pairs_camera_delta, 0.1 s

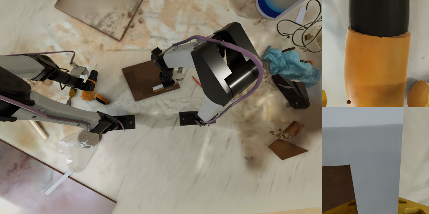R 36 -141 609, 3 23 97, 37 90 -23, 21. L -475 -133 598, -2 6 100, 98 22 1, 87. Camera 674, 4 -4 -100

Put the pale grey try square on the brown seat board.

R: position x=+4 y=+6 z=+21 rotation rx=-0.9 ry=+0.9 rz=-0.3 grip=-21 | L: position x=-1 y=-1 z=+16 rotation rx=+1.0 ry=-1.0 rz=+0.1 grip=-1
